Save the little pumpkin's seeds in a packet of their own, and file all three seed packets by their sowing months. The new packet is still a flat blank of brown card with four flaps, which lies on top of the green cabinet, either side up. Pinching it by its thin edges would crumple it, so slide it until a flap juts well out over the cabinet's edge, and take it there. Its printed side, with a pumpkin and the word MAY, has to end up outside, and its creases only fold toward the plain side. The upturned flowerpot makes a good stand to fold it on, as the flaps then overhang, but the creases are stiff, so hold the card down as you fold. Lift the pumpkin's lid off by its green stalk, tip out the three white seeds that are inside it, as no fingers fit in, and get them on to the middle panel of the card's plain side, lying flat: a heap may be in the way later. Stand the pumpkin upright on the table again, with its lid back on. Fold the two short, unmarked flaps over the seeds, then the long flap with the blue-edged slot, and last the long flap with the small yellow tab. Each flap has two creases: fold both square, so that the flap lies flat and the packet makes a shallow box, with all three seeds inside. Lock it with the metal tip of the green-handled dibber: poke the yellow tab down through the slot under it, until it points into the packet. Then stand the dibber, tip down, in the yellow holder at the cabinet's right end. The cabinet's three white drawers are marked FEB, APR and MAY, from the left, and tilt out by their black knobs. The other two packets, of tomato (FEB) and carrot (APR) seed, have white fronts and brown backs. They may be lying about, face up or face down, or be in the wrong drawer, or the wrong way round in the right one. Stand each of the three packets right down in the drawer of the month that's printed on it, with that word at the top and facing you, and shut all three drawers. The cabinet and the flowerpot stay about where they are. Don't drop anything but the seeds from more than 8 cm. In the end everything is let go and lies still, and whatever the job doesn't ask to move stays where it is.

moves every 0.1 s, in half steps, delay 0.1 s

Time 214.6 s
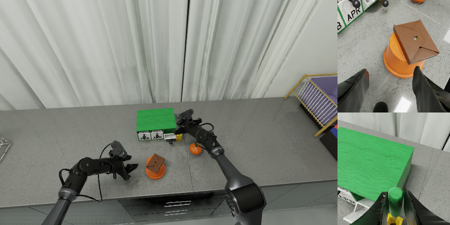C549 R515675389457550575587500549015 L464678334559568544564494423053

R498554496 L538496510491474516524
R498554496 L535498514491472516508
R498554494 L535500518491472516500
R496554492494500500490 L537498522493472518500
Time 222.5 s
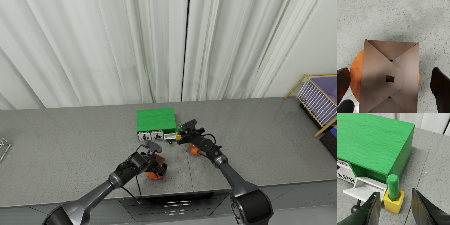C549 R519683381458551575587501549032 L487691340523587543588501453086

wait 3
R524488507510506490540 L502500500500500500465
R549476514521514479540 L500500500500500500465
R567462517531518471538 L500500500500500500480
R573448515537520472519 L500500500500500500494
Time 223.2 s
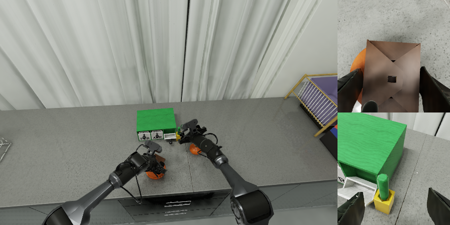C549 R523682383464550579589493545072 L487691340523587544588501453057

R574438511539520470507 L500500500500500500494
R576434509539520468500 L500500500500500500494
R576430505540520466500 L500500500500500500504
R576428501538522466500
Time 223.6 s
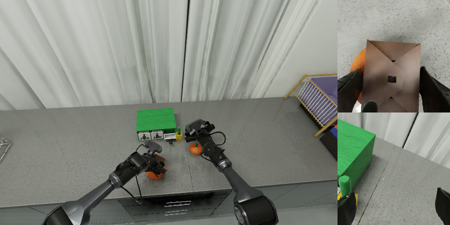C549 R535675385479539590589470534084 L487691340523587544588501453057

R564420495541520470500 L500474500
R552412492545514472500 L500446500502502500500
R527404487549504478500 L500438500510514504500
R505396482551494480500 L502446500518528507500
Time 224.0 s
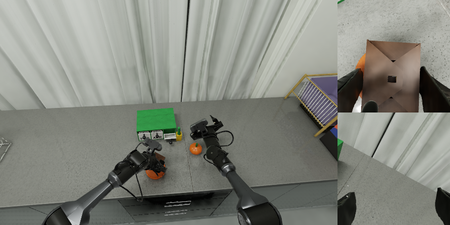C549 R544665385492522597585451518084 L487686340523587544588501452057

R481396473551484484500 L502462500524536509500
R465400468551476486500 L504470502526540509500
R450408460549470488500 L506474504528540507500
R438416453546464490500 L508478506528542507500
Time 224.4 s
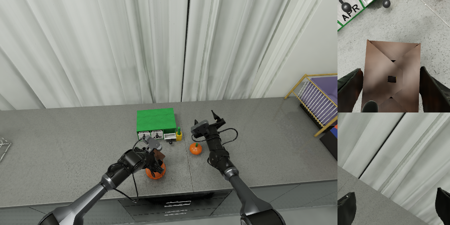C549 R542653382485501599579440513084 L487679339527583549577512437057

R454438464534472494500 L510486506520528503500
R448448458528468495500 L510484506520528503500
R438454449526464495500 L510482506522530501500
R450462458520470499500 L510484506518524501500
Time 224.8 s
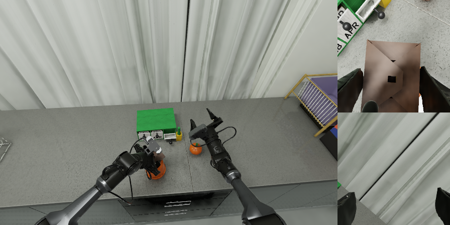C549 R535646377469488595573434516084 L487676339533578552563523426057

R444468451518466497500 L512482507520528501500
R436476443516460497500 L512480507520530501500
R448480452512466499500 L512484507518526501500
R444490447508462498500 L514480507520526501500
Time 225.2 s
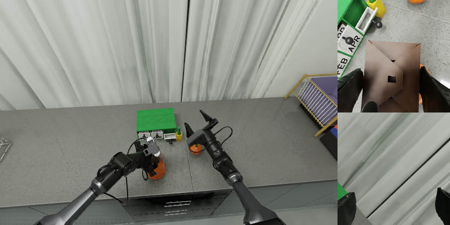C549 R526643370453484587567429523084 L486674339539575553549532419057

R443498441504460498500 L514478509522528499500
R452500450502466500500 L512482509518524497500
R450508446498464498500 L514480509520526499500
R451516440494462496500 L514476507522528499500
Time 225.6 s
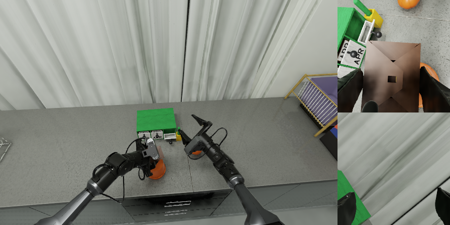C549 R518643363437485576558426533084 L487671339545572553535541416057

R460514450494468498500 L514480509518522497500
R460524446490468498500 L514478509520526497500
R461532442486466495500 L514476509520528497500
R470528453486472497500 L512480509518522497500
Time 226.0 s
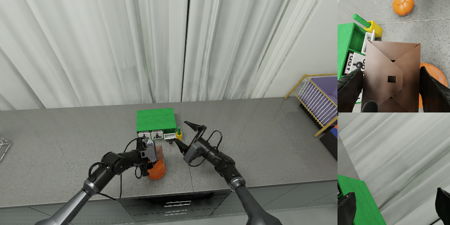C549 R511646354423490563546423544084 L487669339552568552520550415057

R472534451482472495500 L514478507518524497500
R476538451480474493500 L512478507516524497500
R480536457478478495500 L512480507516522497500
R486536463478482495500 L512482503514520497500
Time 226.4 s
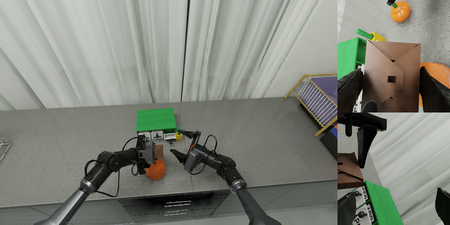C549 R506652344413500550532423555084 L487667339558564550505559419057

R489532471480486497500 L514482503510516494500
R493528478480488497500 L512482503508514494500
R495524484482492499500 L512484503504512492500
R496520490484494501500 L514484503504510492500
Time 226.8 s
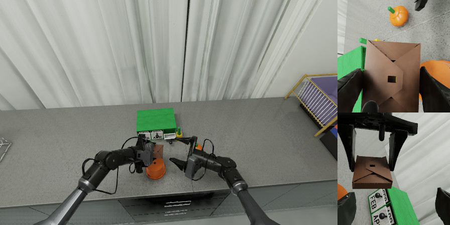C549 R504656338409509540520425563084 L486665339561562548494565424057

R496516494486496503500 L514486503502508492500
R498514496486498505500 L514488503500506492500
R500510502486502505500 L514486503504512492500
R500506506488504507500 L516482503508520494500
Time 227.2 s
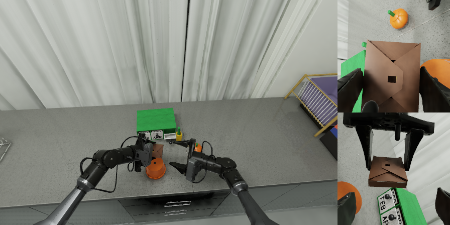C549 R503659335407513536515426566084 L486664339563561547489567427057

R502504510488504507500 L516480503510524494500
R501504512490506508500 L518486503504516494500
R501502512490506510500 L518496503498508492500
R501502512490506510500 L518502505494502490500
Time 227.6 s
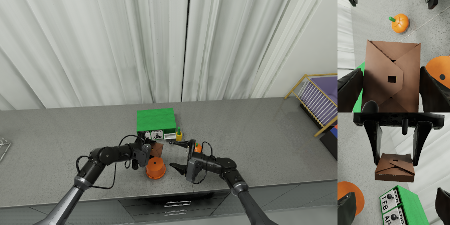C549 R503659334407514535514427566084 L486661339567559545480573434057

R499500512492504508500 L518504505492500490500
R499500512494504506500 L518504505490500490500
R500504510494502504500 L518504505490500490500
R500504506 L514502503492498490500
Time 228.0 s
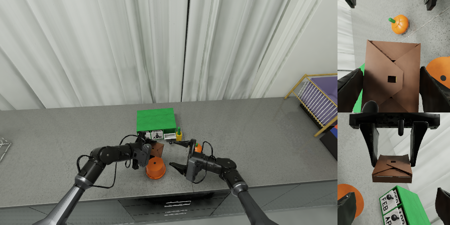C549 R503659335408512536518429568084 L486661339568559544480572434057

R500504504 L508498500496500494500
L504498500
hold
hold
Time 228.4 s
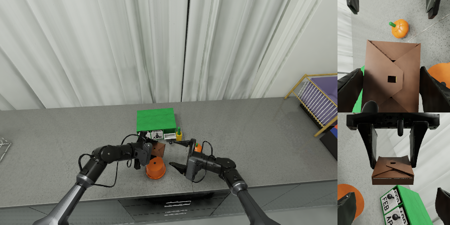C549 R503659336408512536518430569084 L488661339570558542482571432057

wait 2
R484502505502502500500
R472504509
R474504507
R476502507502502502500
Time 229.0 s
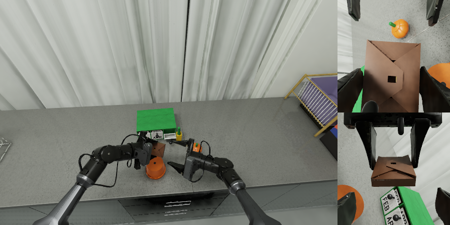C549 R501660337408512537519431570084 L488661339570558542482571432057

R476498507
R474496507
R480494503
R482490501506498500500
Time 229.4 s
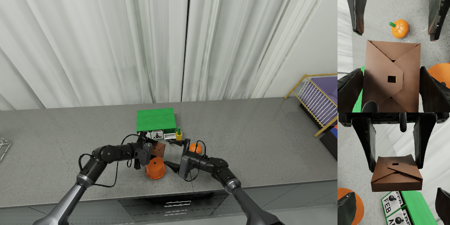C549 R497662339409512539521432571084 L488661339570558542482571432057

R484486501508498500500
R482486501508496500500
R480486501508496500500
R482484501508496500500
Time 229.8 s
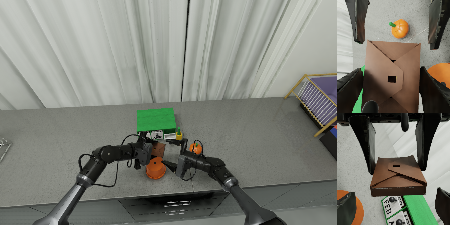C549 R495663340409512539521433571084 L488661339570558542482571432057

R486484497508496500500
R492482496508496500500
R494482494508496500500
R494482492508496500500
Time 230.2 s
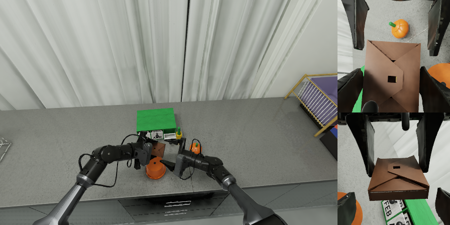C549 R493663341409512539521433571084 L488661339570558542482571432057

R494482492508496500500
R496482492508496500500
R496486492506498500500
R498488492
R498492494
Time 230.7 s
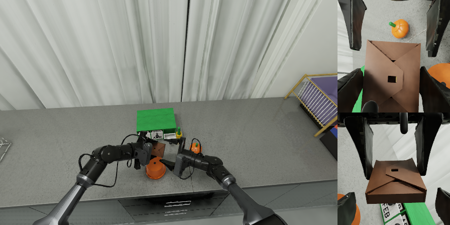C549 R493662340408512539521432570084 L488661339570558542482571432057

R500492496
R500494496
R500498496
hold
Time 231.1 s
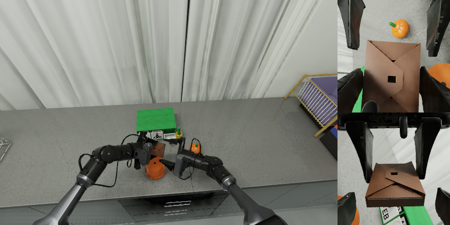C549 R492661340408511538521431569084 L488661339570558542482571432057

hold
hold
R500502500500500500466
R500502500500500500466
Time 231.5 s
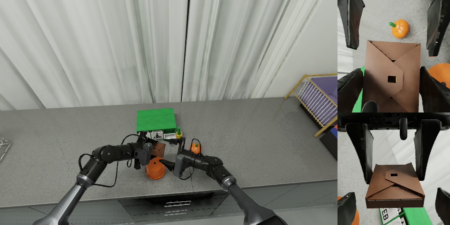C549 R492661340408511538521431569078 L488661339570558542482571432057

R500502500500500500480
R502502502500500500493
R502502502500500500493
R502502500500500500493
R502502500
R502502502
R500500500
R500500500
R500502500 L500500500500500500530
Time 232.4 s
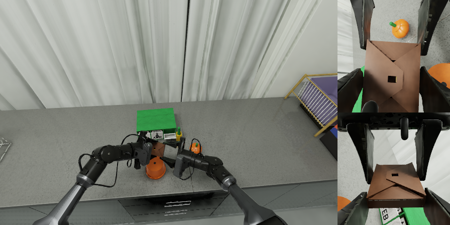C549 R492661340408511538520430569058 L488661339570558543483571432057

L500500500500500500530
L500500500500500500518
hold
hold
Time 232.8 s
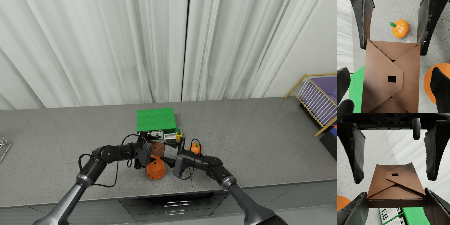C549 R492661340408511538520430568058 L488661339570558543483571432086

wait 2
L481484487
L459468476
L441464467494490496500
L433464465490484492500
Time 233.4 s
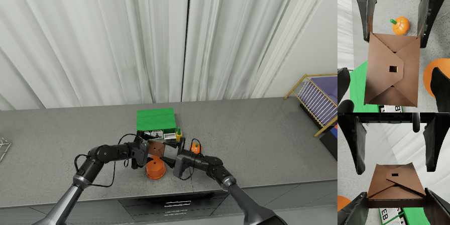C549 R492661340408511538520430568058 L484659338569558544484571432086

R503472512504506504490 L441480473485476487500
R507444526510510508490 L453498482483474487500
R508424534514514511504 L462508488481476487500
R518422553511526515500 L462510492481474487500
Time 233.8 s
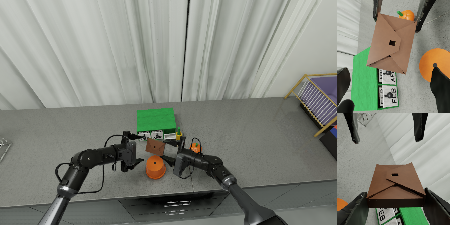C549 R493658341409508540523429567058 L474654335566556550497568427086

R525432567503534514500 L458510494481470485500
R525446563501532512500 L464508494485474487500
R527450565497534512500 L460510498485472487500
R529454571495536514500 L454508500483468487500
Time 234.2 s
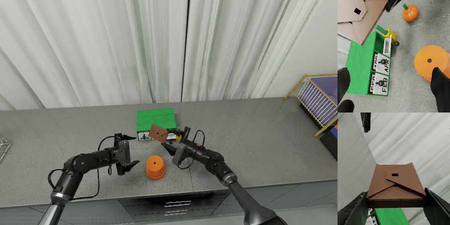C549 R496649351416501554538430561058 L468654334563556554513561422086

R523464559496530510500 L462508502484472489500
R525468561494530510500 L460510500484470489500
R527466565492534510500 L452512500483466487500
R520472549494526508500 L462510502486474489500
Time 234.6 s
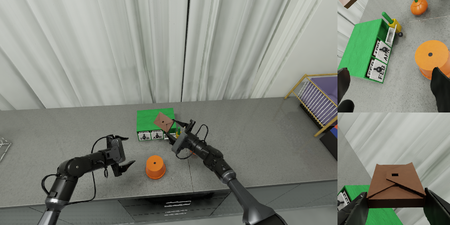C549 R501644362428499569554437556058 L462654334557557560530553421086

R524472551492528508500 L478508505492484494500
R526470555490530510500 L492508504496494500500
R527476557483532511490 L496510504
R528486551477530511504 L496508504
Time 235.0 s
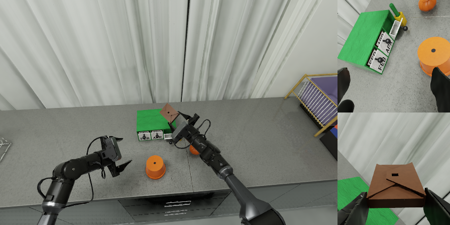C549 R506643372442502581568447550058 L458655334554557562539549422086

R526494541473526511500 L498508504
R523494533473526511500 L498508502
R523492527475526513490 L498506502
R523490525477526511490 L500504502
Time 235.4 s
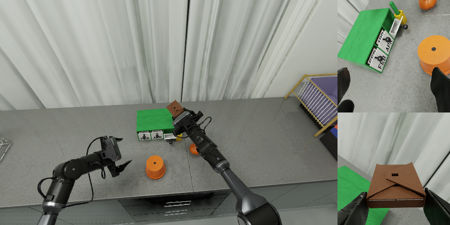C549 R512647380458516589582464545058 L458655334553558562539549422086

R525490521479526513504
R525492517479526513500
R520496509477524513500
R516498503475522511500
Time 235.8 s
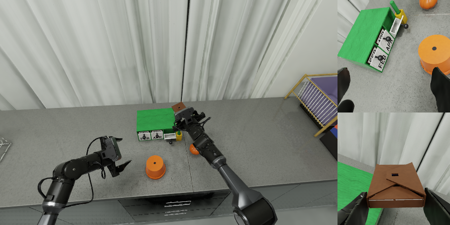C549 R517651385471530591592481535058 L458655334553558563539549422086

R504502490472516509500
R495504482470510509500
R485506473470504507500
R479506467470500505500
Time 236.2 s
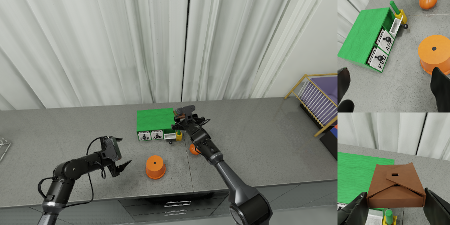C549 R517658383477549584597500526058 L458655334553558562539549422086

R476508463470498503500
R474508461470496503500
R474510457468494503500
R474514455468492503500
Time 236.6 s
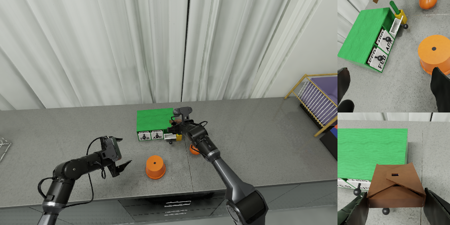C549 R512666376474568569596515523058 L458655334553558562539549422086

R476522449468490501500
R478530447468490499500
R488514463482490495500
R500516494492492490500
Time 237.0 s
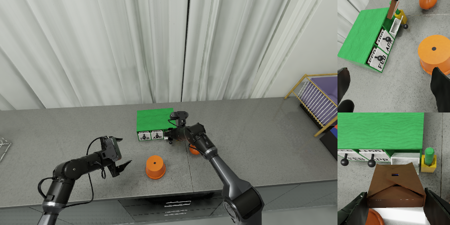C549 R507673367468581549595525520058 L458655334553558562539549422086

R511518517499494486500
R515512521503496486500
R515508527507496488500
R515500531510496490500
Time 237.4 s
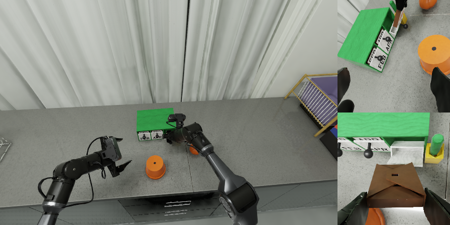C549 R506680367469585542595525519058 L458655334553558562539549422086

R513494533512496491500
R513492531514496493500
R513488523514496493500
R513494523514496493490
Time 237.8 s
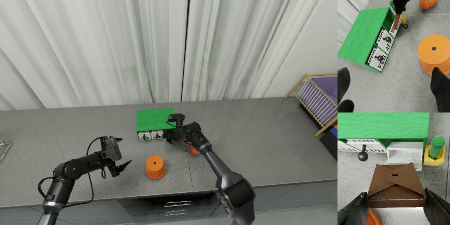C549 R506683369469586541595525519058 L458655334553558562539549422086

R511498523514496493490
R511506523514496491504
R511514521510496490500
R511516515509496488500
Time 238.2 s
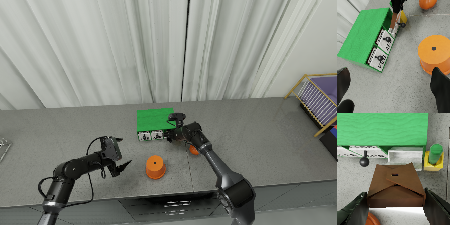C549 R506682371468584544595526519058 L458655334553558562539549422086

R512518511507494488500
R512520507505494488490
R512520505503494486490
R512522503501496486504
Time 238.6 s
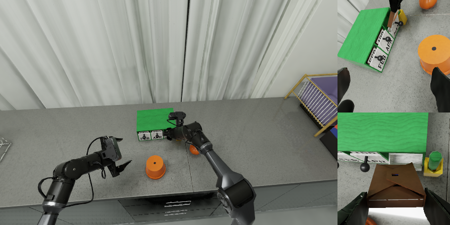C549 R506681373467582546594526520058 L458655334553558562539549422086

R512522501501496486500
R512522501501496486500
R512522501501496486500
R512522501501496486490
R512510501501496486504
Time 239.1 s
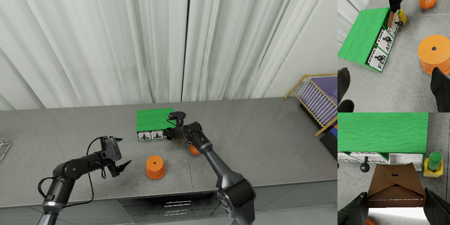C549 R506681373467582547594526521058 L458655334553558562539549422086

R512498501501496488500
R512488501501496486490
R512478501501496488490
R514480501503496488504
